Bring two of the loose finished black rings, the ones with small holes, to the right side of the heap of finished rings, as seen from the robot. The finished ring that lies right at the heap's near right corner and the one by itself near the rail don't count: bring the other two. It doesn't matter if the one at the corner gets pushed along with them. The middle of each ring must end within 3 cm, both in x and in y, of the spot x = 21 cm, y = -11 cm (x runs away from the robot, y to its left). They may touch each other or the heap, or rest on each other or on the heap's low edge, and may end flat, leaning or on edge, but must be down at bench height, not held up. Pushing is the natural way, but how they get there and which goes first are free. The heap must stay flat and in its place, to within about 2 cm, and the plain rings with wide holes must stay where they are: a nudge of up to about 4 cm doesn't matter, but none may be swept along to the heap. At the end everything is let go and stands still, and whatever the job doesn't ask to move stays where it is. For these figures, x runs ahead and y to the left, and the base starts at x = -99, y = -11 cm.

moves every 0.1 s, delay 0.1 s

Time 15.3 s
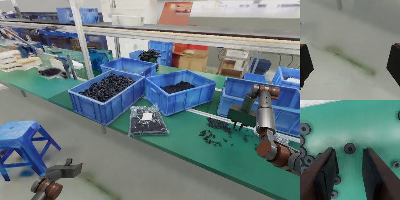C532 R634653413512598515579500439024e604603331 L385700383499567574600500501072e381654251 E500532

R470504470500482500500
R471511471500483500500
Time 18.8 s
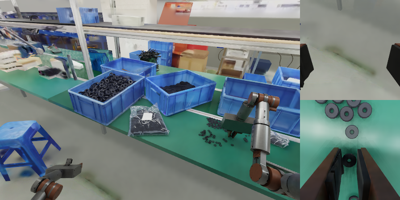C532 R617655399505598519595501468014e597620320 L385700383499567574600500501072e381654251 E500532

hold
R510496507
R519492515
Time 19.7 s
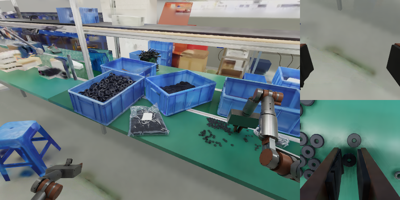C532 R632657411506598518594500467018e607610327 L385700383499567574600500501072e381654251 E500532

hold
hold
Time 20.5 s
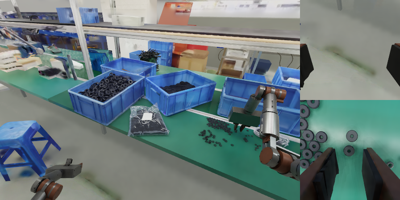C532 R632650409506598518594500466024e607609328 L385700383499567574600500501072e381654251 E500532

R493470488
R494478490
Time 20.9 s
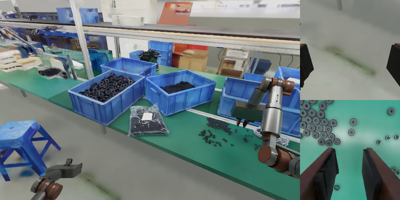C532 R630638405506598518594501466024e605607329 L385700383499567574600500501072e381654251 E500532

hold
hold
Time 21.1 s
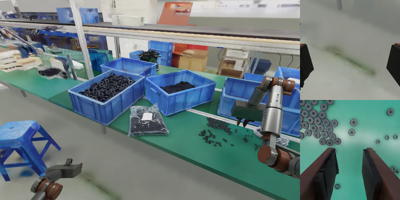C532 R630638405506598518594501466024e605607329 L385700383499567574600500501072e381654251 E500532

hold
hold
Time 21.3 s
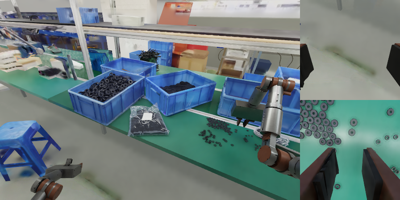C532 R629638405506598518594501466024e605607329 L385700383499567574600500501072e381654251 E500532

hold
hold
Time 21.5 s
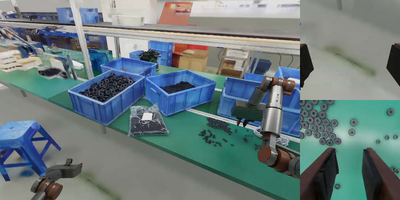C532 R629638405506598518594501466024e605607329 L385700383499567574600500501072e381654251 E500532

hold
hold
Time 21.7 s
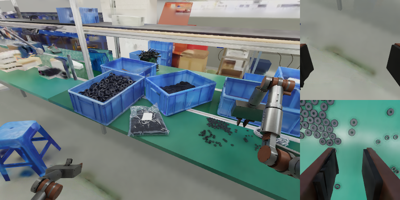C532 R629638405506598518594501466024e605607329 L385700383499567574600500501072e381654251 E500532

hold
hold
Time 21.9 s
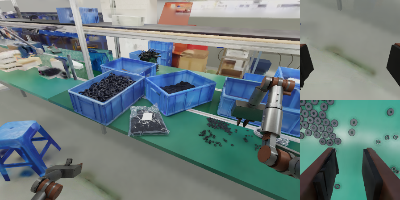C532 R629638405506598518594501466024e605607329 L385700383499567574600500501072e381654251 E500532

hold
hold
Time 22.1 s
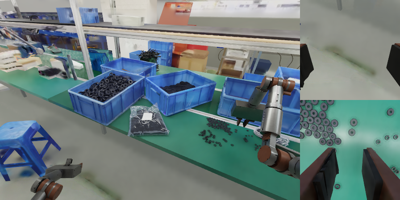C532 R629638405506598518594501466024e605607329 L385700383499567574600500501072e381654251 E500532

done
